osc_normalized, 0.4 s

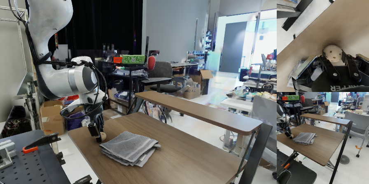R 528 194 14, 13 -11 -99, 62 79 -1, 45. Camera 269 -426 379, 58 78 -24, 80 -60 0

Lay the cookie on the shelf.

[0.016, -0.009, 0.194, 0.000, 0.000, 0.000, 0.89]
